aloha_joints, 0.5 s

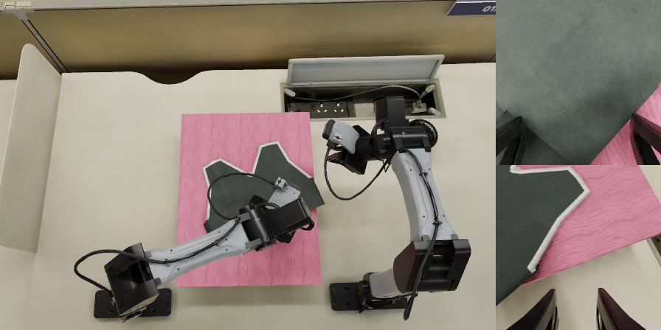R joints 0 94 82 -64 -35 -65, 341 -213 189, 20 57 -80, 94 -35 -1, 31. L joints -68 107 88 -52 -17 -35, 205 -64 134, 38 -18 -90, -49 -87 -3, 81. Camera 9 8 1126, 31 -1 -95, -3 -100 0
[-1.185, 1.862, 1.537, -0.909, -0.289, -0.611, 0.82, 0.004, 1.638, 1.430, -1.115, -0.610, -1.132, 0.31]

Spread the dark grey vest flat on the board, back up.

[-1.185, 1.859, 1.530, -0.903, -0.288, -0.605, 0.82, 0.004, 1.638, 1.430, -1.115, -0.610, -1.132, 0.30]
